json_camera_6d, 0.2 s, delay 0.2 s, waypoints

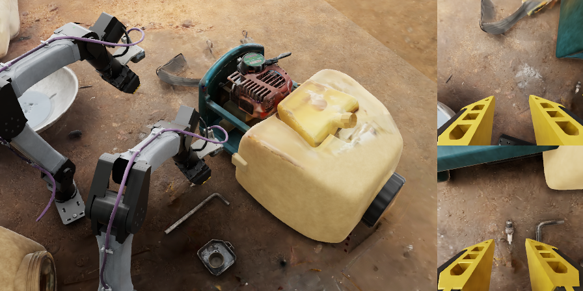R -59 74 1097, 26 42 87, 60 63 -49, 43. L -267 -182 1117, 25 29 92, 78 51 -37, 47. Camera 986, 0 -60 -80
{"right": {"position": [-0.059, 0.074, 1.097], "rotation": [0.753, -0.653, 0.088, 0.604, 0.631, -0.486], "gripper": 0.043}, "left": {"position": [-0.267, -0.182, 1.117], "rotation": [0.573, -0.814, 0.094, 0.779, 0.506, -0.370], "gripper": 0.047}}

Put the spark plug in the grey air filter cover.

{"right": {"position": [-0.059, 0.100, 1.133], "rotation": [0.751, -0.656, 0.078, 0.604, 0.635, -0.481], "gripper": 0.037}, "left": {"position": [-0.266, -0.181, 1.117], "rotation": [0.567, -0.818, 0.095, 0.783, 0.500, -0.369], "gripper": 0.047}}
